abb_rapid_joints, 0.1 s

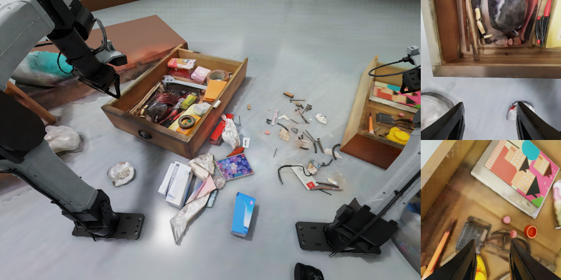R joints -36 133 133 -60 0 -41, 454 -660 157, 40 -30 -87, 1 -94 33, 34. L joints 4 98 106 -86 0 27, 341 348 228, 20 1 -98, -39 -91 -9, 52. Camera -86 -7 557, 60 7 -80, 6 -100 -4
T_ROB_R: MoveAbsJ [-36.4,132.9,132.5,-59.9,0.2,-41.3], vmax, fine, tool0;
T_ROB_R: g_MoveTo 34.1;
T_ROB_L: MoveAbsJ [3.8,98.2,105.9,-86.2,-0.3,27.4], vmax, fine, tool0;
T_ROB_L: g_MoveTo 51.6;

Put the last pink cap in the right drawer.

T_ROB_R: MoveAbsJ [-33.4,128.0,125.6,-62.9,-0.4,-31.9], vmax, fine, tool0;
T_ROB_R: g_MoveTo 34.5;
T_ROB_L: g_MoveTo 51.7;
